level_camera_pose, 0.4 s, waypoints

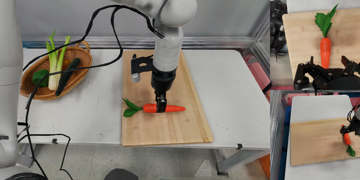R 83 536 358, -1 100 0, 1 0 100, 88. Camera 619, -2 78 62, 100 2 0
R521634339499600500501500600088

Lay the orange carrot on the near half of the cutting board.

R521618339500600500501500600088
